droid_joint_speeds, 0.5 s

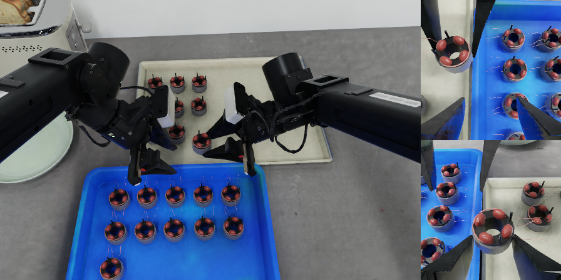R joints 18 131 99 -28 -51 -55, 448 -9 68, 3 84 -54, 100 -4 0, 35. L joints -20 127 108 -59 35 69, 413 59 86, -5 -59 -80, -100 3 4, 48. Camera 74 14 604, 58 -4 -81, -7 -100 0

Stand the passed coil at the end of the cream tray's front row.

[-0.03, 0.15, 0.25, -0.06, 0.03, 0.06, 0.77, 0.16, -0.47, -0.79, 0.21, 0.03, 0.18, 0.46]
